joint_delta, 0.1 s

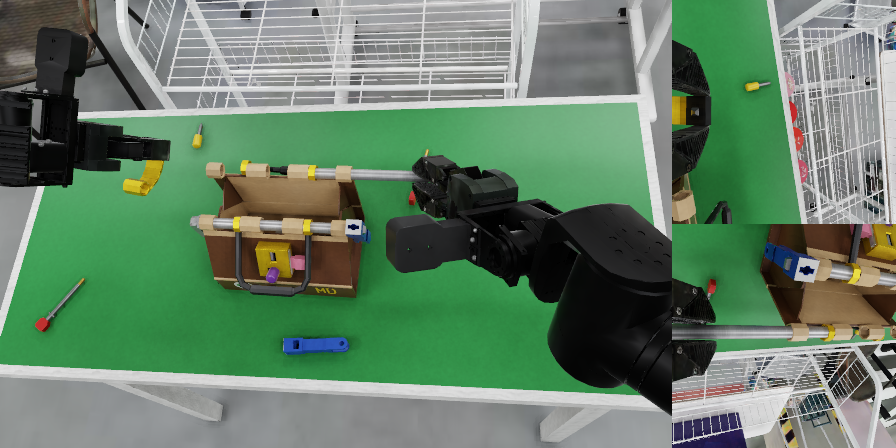R joints -60 -68 82 -118 -10 22 18, 540 -152 200, 61 50 -61, 71 -1 71, 14. L joints -69 52 -66 -90 119 56 47, 580 219 209, 49 -15 -86, -19 -98 6, 27. Camera 157 -198 915, 40 19 -90, 10 -98 -16

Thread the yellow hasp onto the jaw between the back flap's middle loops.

R500500500500500500500486 L502448524521527486561473
